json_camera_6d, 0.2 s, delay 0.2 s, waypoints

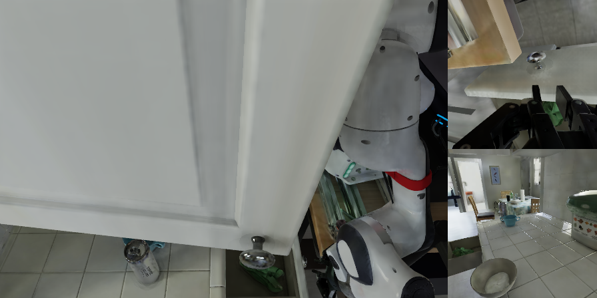R 258 322 821, -17 23 96, -28 92 -27, 20. Camera 819, 0 -66 -75
{"arm": {"position": [0.258, 0.322, 0.821], "rotation": [0.943, 0.319, 0.095, -0.284, 0.920, -0.271], "gripper": 0.020}}

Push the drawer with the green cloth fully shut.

{"arm": {"position": [0.258, 0.376, 0.867], "rotation": [0.962, 0.142, 0.233, -0.095, 0.975, -0.202], "gripper": 0.020}}
